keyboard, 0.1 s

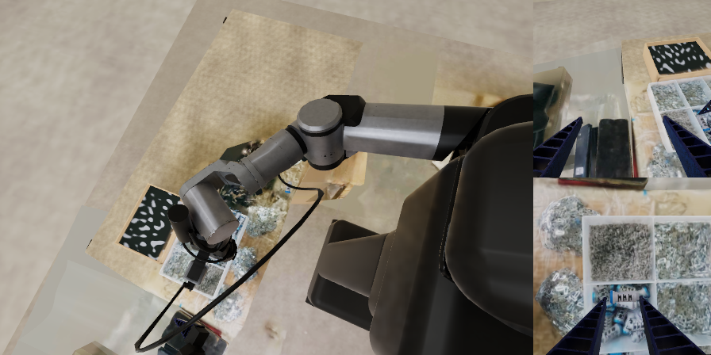R -153 726 -5, -14 92 -38, -93 1 37, 43. L -227 603 -186, -70 59 40, 49 -1 87, 103. Camera 761, -1 96 29, 100 1 0

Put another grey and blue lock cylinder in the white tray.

R> d1 r11 x1
